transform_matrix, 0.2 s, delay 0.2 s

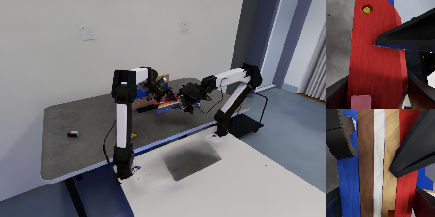R 191 -119 172, 81 16 -57, 58 -4 81, 62. L 203 -78 185, -36 -67 -65, -78 -16 60, 54. Camera -577 430 666, 75 -43 -49, -50 -87 0
right matrix: -0.103 0.580 0.808 0.191 0.987 -0.044 0.158 -0.119 0.127 0.813 -0.568 0.172; gripper: 0.062
left matrix: 0.504 -0.784 -0.364 0.203 -0.729 -0.159 -0.666 -0.078 0.464 0.600 -0.651 0.185; gripper: 0.054

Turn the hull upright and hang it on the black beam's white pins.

right matrix: -0.102 0.586 0.804 0.191 0.986 -0.048 0.160 -0.118 0.132 0.809 -0.573 0.171; gripper: 0.021
left matrix: 0.504 -0.785 -0.361 0.202 -0.729 -0.163 -0.665 -0.077 0.463 0.598 -0.654 0.184; gripper: 0.067
